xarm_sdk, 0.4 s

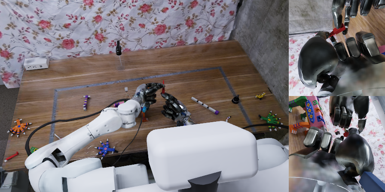R 493 -71 201, 59 63 50, -69 7 72, 29, tips 1 -152 239, 2 -191 240, 9 -149 145, 31 -152 139, 49 -153 126. L 525 -79 235, 22 -98 4, 63 11 -77, 2, tips -27 165 219, -28 177 218, -17 158 128, 3 162 122, 21 171 111. Camera -174 120 1060, 61 -9 -78, -15 -99 0
right.set_servo_cartesian([492.6, -71.1, 201.1, 55.1, 28.5, 118.8])
right.set_gripper_position(258)
right.move_thumb(1.1, -152.3, 238.5)
right.move_index(1.6, -191.0, 239.8)
right.move_middle(9.1, -149.4, 144.8)
right.move_ring(30.7, -152.3, 138.6)
right.move_little(49.4, -152.8, 126.1)
left.set_servo_cartesian([525.3, -79.0, 234.9, -87.4, 39.8, -165.8])
left.set_gripper_position(19)
left.move_thumb(-27.3, 164.7, 219.4)
left.move_index(-27.6, 176.9, 217.7)
left.move_middle(-17.0, 158.5, 127.7)
left.move_ring(3.2, 162.2, 121.9)
left.move_little(20.6, 171.1, 110.9)

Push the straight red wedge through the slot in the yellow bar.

right.set_servo_cartesian([494.3, -70.1, 202.5, 55.2, 28.8, 118.7])
right.set_gripper_position(0)
right.move_thumb(4.1, -160.7, 234.8)
right.move_index(4.5, -179.9, 236.1)
left.set_servo_cartesian([525.6, -78.8, 234.7, -87.4, 39.9, -165.8])
left.set_gripper_position(0)
left.move_thumb(-27.4, 164.3, 219.6)
left.move_ring(3.2, 162.1, 122.0)
